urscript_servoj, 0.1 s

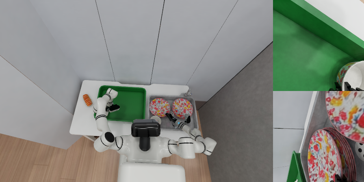R joints 5 85 -141 -58 5 -39 124, 345 -222 58, 66 60 -46, -34 -31 -89, 4. L joints -64 -84 166 39 82 69 -48, 351 356 59, -15 23 -96, -47 84 27, 13. Camera -120 48 1435, 46 3 -89, 6 -100 0
servoj([0.0916, 1.4762, -2.4680, -1.0111, 0.0887, -0.6768, 2.1705]) # right
rq_move(239) # right
servoj([-1.1190, -1.4746, 2.8975, 0.6735, 1.4266, 1.2039, -0.8393]) # left
rq_move(201) # left

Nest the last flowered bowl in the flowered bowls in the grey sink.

servoj([0.2009, 1.3393, -2.5689, -1.1318, 0.0523, -0.5658, 2.3048]) # right
rq_move(162) # right
servoj([-1.1176, -1.4729, 2.8960, 0.6788, 1.4301, 1.2033, -0.8427]) # left
rq_move(255) # left
